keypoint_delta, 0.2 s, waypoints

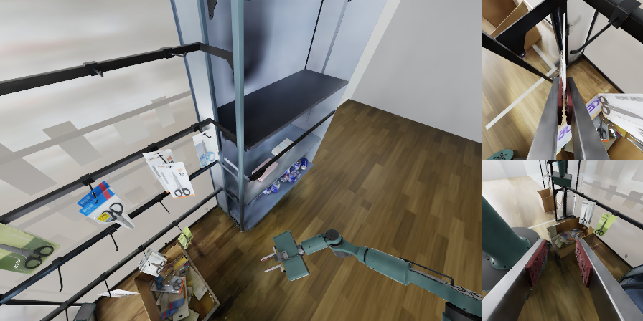R 97 763 140, -85 48 -23, -26 0 96, 30. L -650 928 -66, -55 83 -11, -3 11 99, 2. Base. Camera 1383, 0 73 68, 100 0 0

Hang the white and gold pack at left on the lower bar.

R500500500499500504501500496 L497506504500500495500501504 B500500500
